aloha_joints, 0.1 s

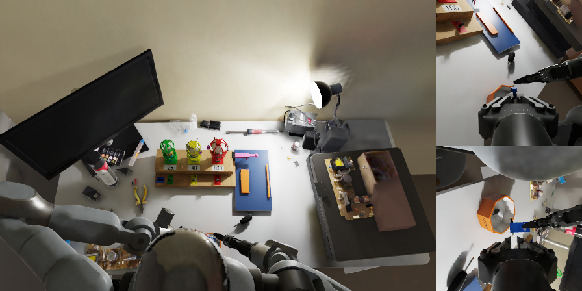R joints -109 28 8 133 -85 8 -9, 209 -65 92, 43 70 -57, 10 60 80, 13. L joints -11 -36 102 -133 -102 4 -19, 197 -27 102, 7 -69 -72, -62 -60 51, 8. Camera -20 -39 1305, 44 -3 -90, -2 -100 2
[-0.191, -0.623, 1.779, -2.316, -1.773, 0.073, -0.330, 0.07, -1.907, 0.482, 0.135, 2.314, -1.481, 0.144, -0.163, 0.13]

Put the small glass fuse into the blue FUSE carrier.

[-0.191, -0.623, 1.779, -2.316, -1.773, 0.073, -0.330, 0.00, -1.897, 0.474, 0.148, 2.310, -1.469, 0.149, -0.158, 0.12]
